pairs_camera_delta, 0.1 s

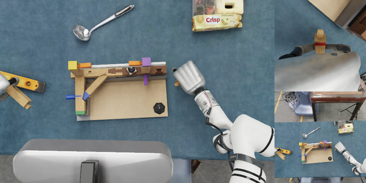R 176 -50 1103, 1 -1 100, -62 -79 0, 22, tips 4 99 116, -9 120 146, -17 78 93, -35 75 87, -51 83 81. L -408 -5 935, 28 15 95, 65 -76 -7, 25, tips -2 90 118, 19 115 149, 18 81 75, 34 84 74, 51 87 68. Camera 1136, 0 -15 -99

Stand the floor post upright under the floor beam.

R: position x=-9 y=+11 z=-7 rotation rx=-3.6 ry=-7.2 rz=+5.2 grip=-22 thumb thumb_x=+0 thumb_y=+0 thumb_z=+0 index index_x=+0 index_y=+0 index_z=+0 middle middle_x=+0 middle_y=+0 middle_z=+0 ring ring_x=+0 ring_y=+0 ring_z=+0 little little_x=+0 little_y=+0 little_z=+0 | L: rotation rx=+0.0 ry=+0.0 rz=+0.1 grip=-25 thumb thumb_x=+0 thumb_y=+0 thumb_z=+0 index index_x=+0 index_y=+0 index_z=+0 middle middle_x=+0 middle_y=+0 middle_z=+0 ring ring_x=+0 ring_y=+0 ring_z=+0 little little_x=+0 little_y=+0 little_z=+0
